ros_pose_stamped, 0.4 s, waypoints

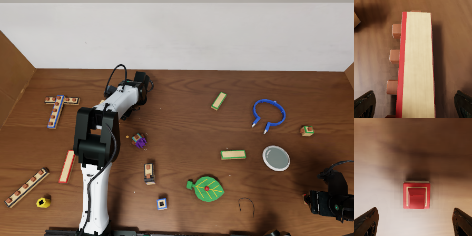R 145 -444 57, 26 -1 -97, -6 -100 -1, 65. L 508 295 34, 22 67 -71, 96 -29 2, 70. Camera 54 4 754, 49 3 -87, 3 -100 -2
right_pose: {position: {x: 0.1453, y: -0.4437, z: 0.0569}, orientation: {x: 0.991, y: -0.028, z: 0.130, w: 0.000}}
right_gripper: {position: 0.0653}
left_pose: {position: {x: 0.5078, y: 0.2953, z: 0.0339}, orientation: {x: -0.739, y: -0.557, z: -0.310, w: 0.218}}
left_gripper: {position: 0.0698}

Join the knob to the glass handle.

right_pose: {position: {x: 0.1455, y: -0.4440, z: 0.0572}, orientation: {x: 0.991, y: -0.028, z: 0.130, w: 0.000}}
right_gripper: {position: 0.0645}
left_pose: {position: {x: 0.5067, y: 0.3075, z: 0.0219}, orientation: {x: -0.744, y: -0.549, z: -0.306, w: 0.227}}
left_gripper: {position: 0.0695}
